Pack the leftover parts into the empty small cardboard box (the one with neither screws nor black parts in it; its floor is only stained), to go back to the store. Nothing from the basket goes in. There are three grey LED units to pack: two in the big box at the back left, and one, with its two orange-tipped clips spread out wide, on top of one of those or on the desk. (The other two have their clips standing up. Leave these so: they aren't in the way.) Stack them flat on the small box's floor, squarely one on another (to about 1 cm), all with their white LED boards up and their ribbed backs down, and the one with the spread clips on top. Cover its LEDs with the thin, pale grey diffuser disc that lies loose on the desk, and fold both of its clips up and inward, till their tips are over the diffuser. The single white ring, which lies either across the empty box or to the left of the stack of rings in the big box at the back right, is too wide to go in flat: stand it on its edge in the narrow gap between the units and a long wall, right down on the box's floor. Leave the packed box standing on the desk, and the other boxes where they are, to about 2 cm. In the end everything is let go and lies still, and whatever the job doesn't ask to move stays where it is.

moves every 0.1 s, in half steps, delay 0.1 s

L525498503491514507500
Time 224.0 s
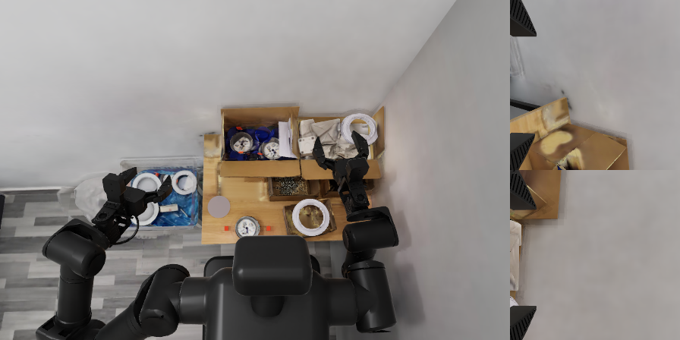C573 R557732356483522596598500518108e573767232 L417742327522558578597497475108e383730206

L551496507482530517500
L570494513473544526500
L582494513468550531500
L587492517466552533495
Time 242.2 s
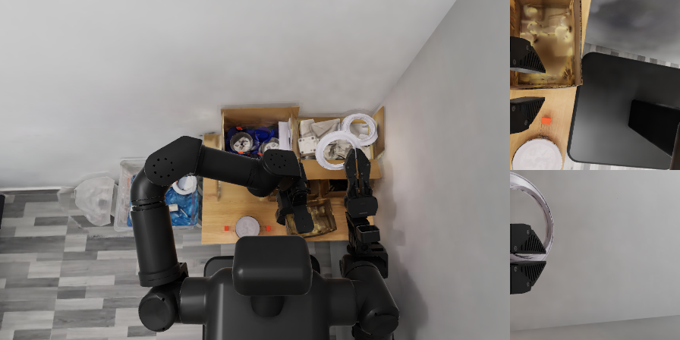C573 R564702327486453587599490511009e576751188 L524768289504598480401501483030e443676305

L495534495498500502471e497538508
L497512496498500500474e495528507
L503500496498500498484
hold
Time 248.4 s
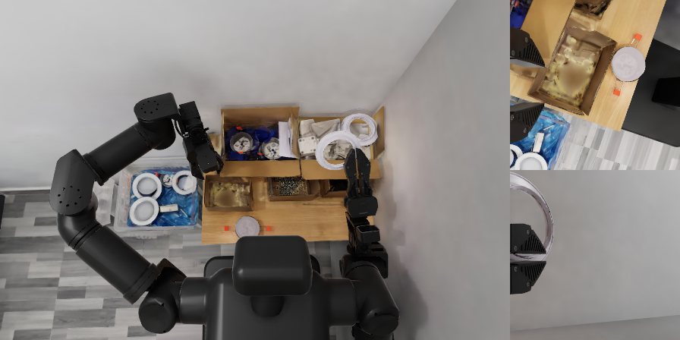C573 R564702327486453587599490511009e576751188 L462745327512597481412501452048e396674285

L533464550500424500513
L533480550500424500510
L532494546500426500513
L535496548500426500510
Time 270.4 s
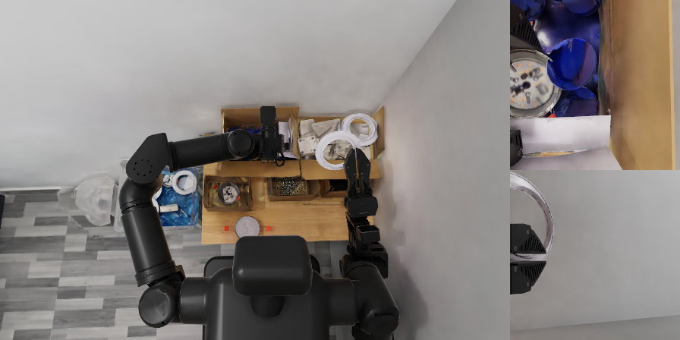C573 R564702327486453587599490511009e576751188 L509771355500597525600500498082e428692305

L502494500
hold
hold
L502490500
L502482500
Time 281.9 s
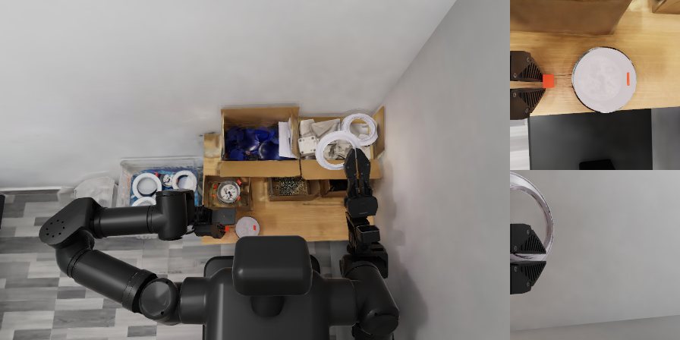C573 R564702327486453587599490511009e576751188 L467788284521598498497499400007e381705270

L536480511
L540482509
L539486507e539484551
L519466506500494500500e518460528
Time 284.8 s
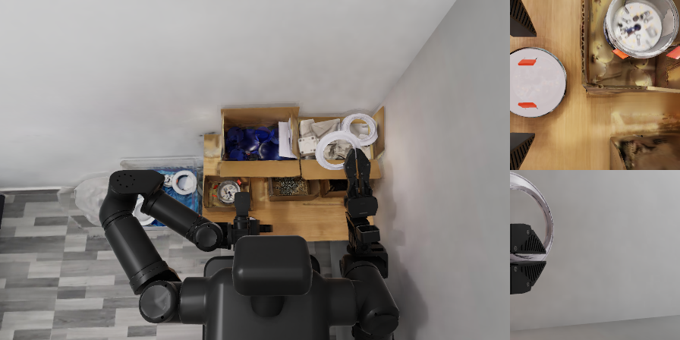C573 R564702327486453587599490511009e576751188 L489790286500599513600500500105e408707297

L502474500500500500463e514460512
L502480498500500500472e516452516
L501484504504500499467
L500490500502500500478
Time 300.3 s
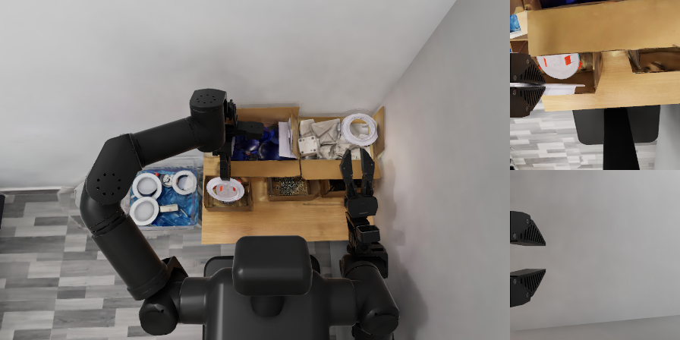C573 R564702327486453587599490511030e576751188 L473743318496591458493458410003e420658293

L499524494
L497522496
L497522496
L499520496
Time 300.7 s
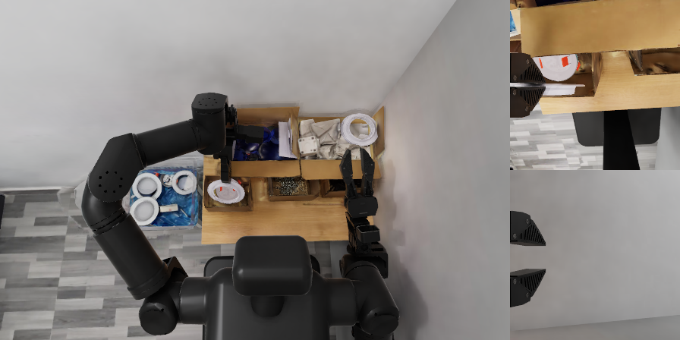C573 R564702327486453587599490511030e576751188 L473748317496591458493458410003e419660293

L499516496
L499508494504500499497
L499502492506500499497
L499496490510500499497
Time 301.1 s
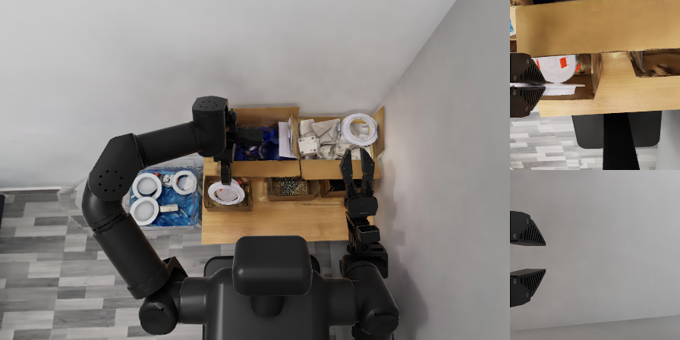C573 R564702327486453587599490511030e576751188 L473750316497591459493459409003e418661293

L498494488514500498497
L500492484518502498497
L500492482518502500497
L499492480520502499497
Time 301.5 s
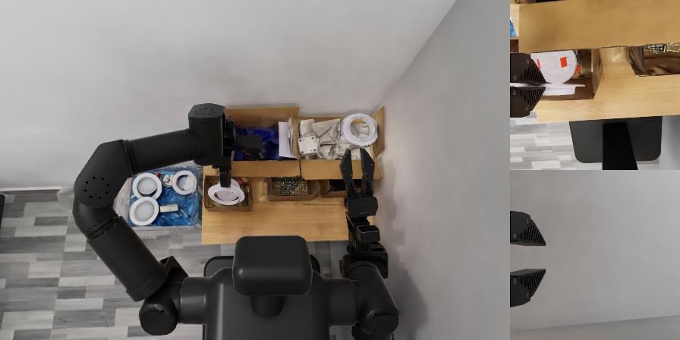C573 R564702327486453587599490511030e576751188 L473749314498595470493470405003e413658289

L499492480520500497497
L499492480520500497497
L497492480520502499497
L497494480520502499497
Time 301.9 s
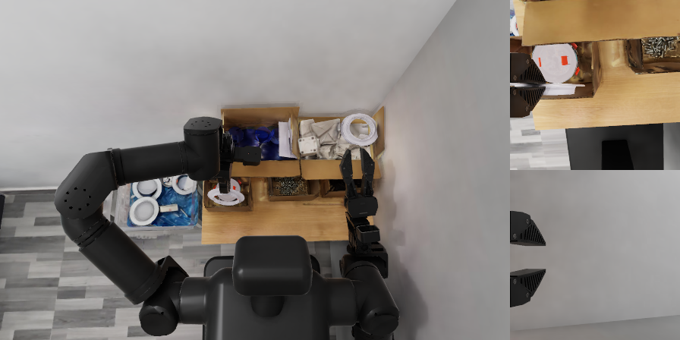C573 R564702327486453587599490511030e576751188 L472748310499599484493484401003e409656285

L500496482520502499497
L500496484516502498497
L500496484514502498497
L499498490510500499497
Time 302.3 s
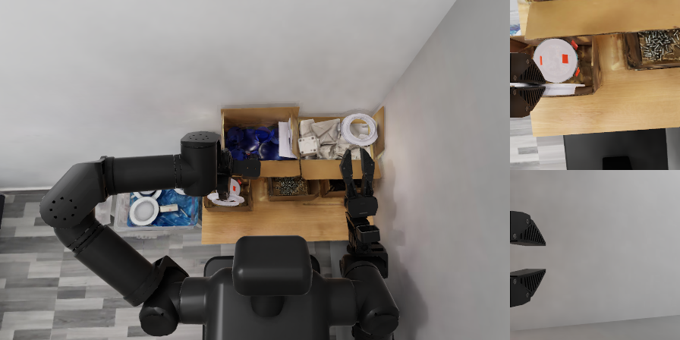C573 R564702327486453587599490511030e576751188 L472748307500600496492496400003e405656282

L499498492508500501497
hold
hold
hold
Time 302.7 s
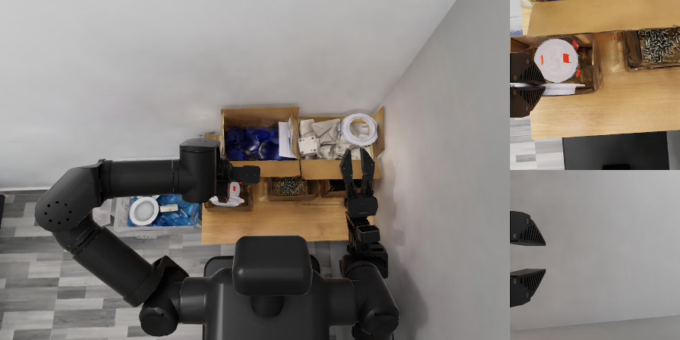C573 R564702327486453587599490511030e576751188 L472748306500600500492500400003e405656282

hold
L500512500
L500524500
L500532498
L500532498
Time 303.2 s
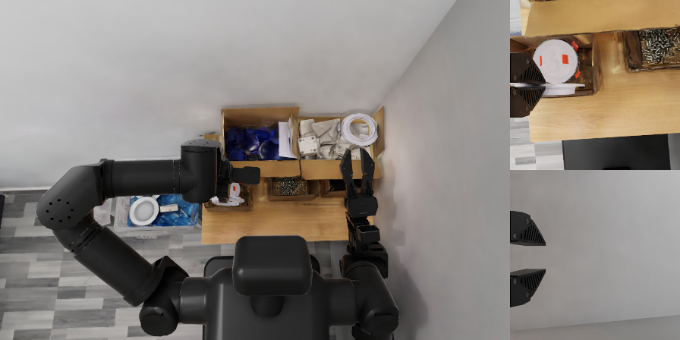C573 R564702327486453587599490511030e576751188 L472751306500600501492501400003e405657283

L499538496
L499544496e505508509
L499546494e506510511
L497546496
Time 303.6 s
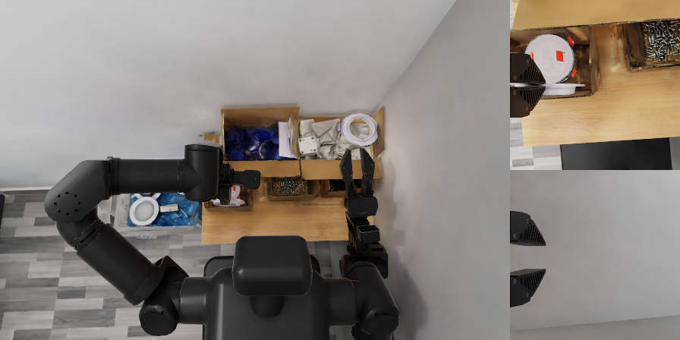C573 R564702327486453587599490511030e576751188 L472759306500600501492501400003e406659285

L499538496
L499532496
L500518498
L500508498
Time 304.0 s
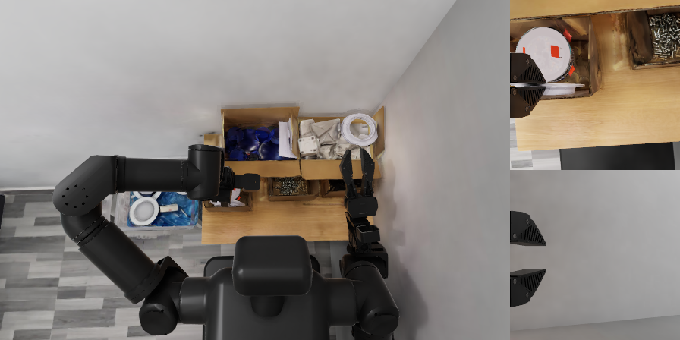C573 R564702327486453587599490511030e576751188 L472764306500600500492500400003e406662287

hold
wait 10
L500504500498500500514
L500504500498500500513
L500502498500500500511
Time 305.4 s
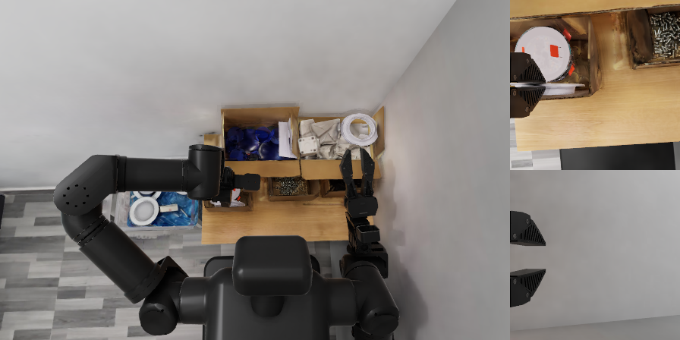C573 R564702327486453587599490511030e576751188 L472765306500600500492500400008e407662287

hold
hold
hold
hold
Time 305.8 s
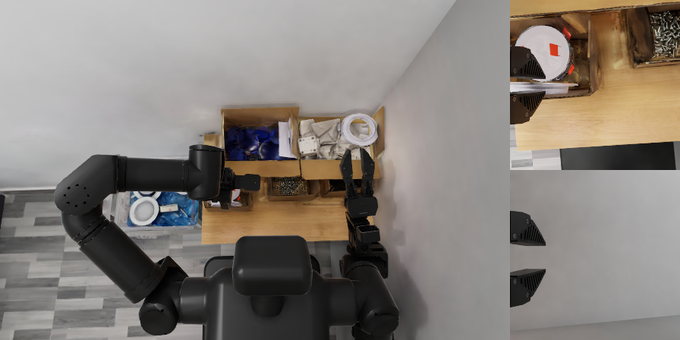C573 R564702327486453587599490511030e576751188 L472765306500600500492500400015e407662287

hold
L498476500
L496450501500500498500
L472428500500498484511
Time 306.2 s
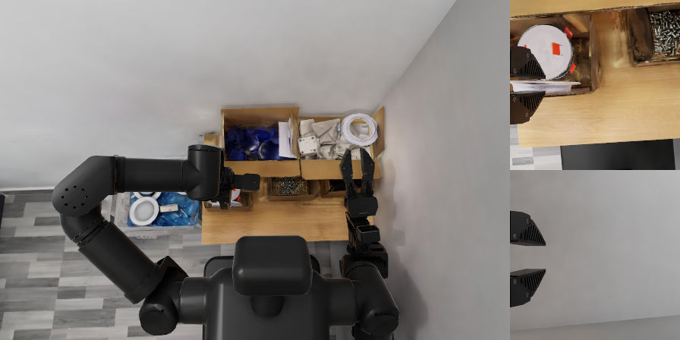C573 R564702327486453587599490511030e576751188 L472760305500600499492499400015e401662282

L447420495500494472511
L442430490500492472517
L448444489499494474512
L471472494500498486507
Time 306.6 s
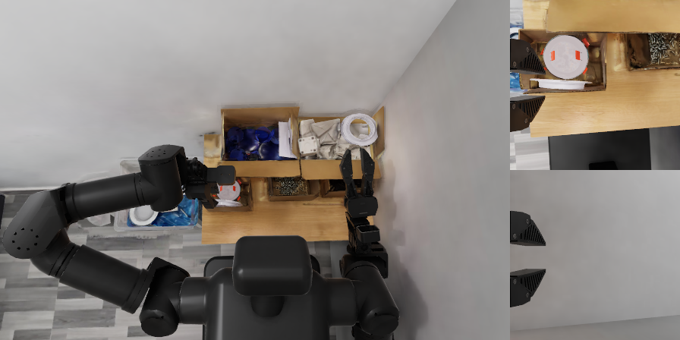C573 R564702327486453587599490511030e576751188 L461746304519598499496500400032e385665267

L492494497
hold
hold
hold
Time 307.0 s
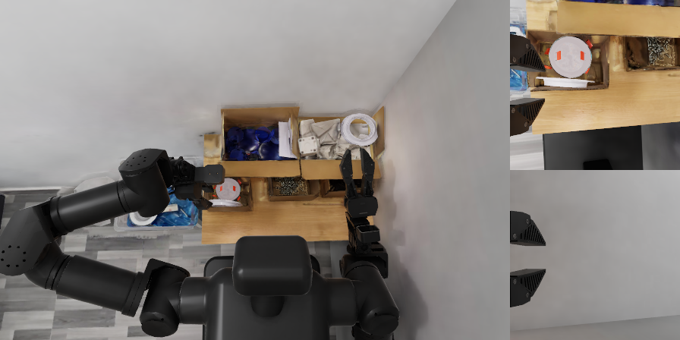C573 R564702327486453587599490511030e576751188 L460745304521598499496500400034e381669262

hold
hold
hold
hold
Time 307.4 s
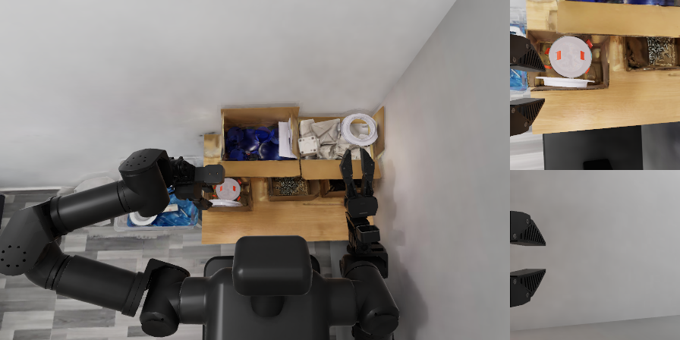C573 R564702327486453587599490511030e576751188 L460745304521598499496500400034e381669262

hold
hold
hold
hold
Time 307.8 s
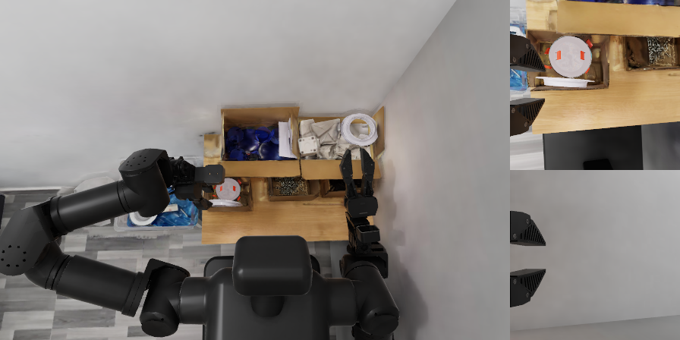C573 R564702327486453587599490511030e576751188 L460745304521598499496500400034e381669262

hold
hold
hold
hold
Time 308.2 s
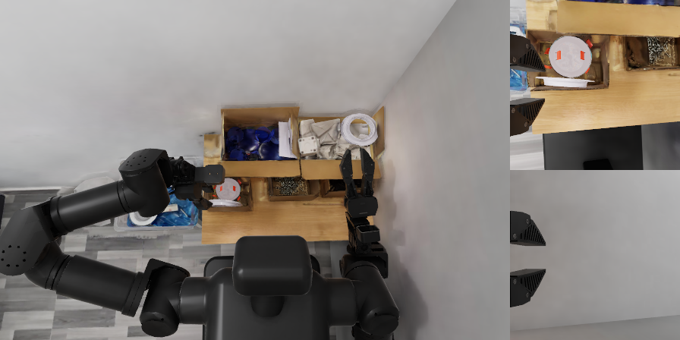C573 R564702327486453587599490511030e576751188 L460745304521598499496500400034e381669262

done
